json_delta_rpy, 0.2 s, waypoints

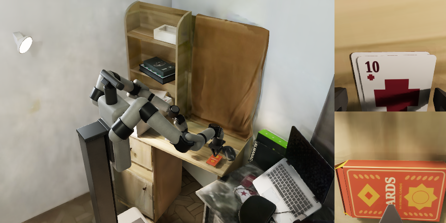R 494 -259 48, -8 -2 -100, 94 33 -8, 0. L 429 -43 16, 10 2 -99, -21 98 0, 73. Camera -560 -1251 1335, 48 67 -56, 82 -58 0

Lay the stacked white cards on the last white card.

{"right": {"position": {"x": -0.1, "y": -0.3, "z": 0.0}}, "left": {"position": {"x": 1.7, "y": 2.9, "z": 4.3}, "rotation": {"roll": 1.4, "pitch": -6.0, "yaw": 0.5}, "grip": 0.82}}
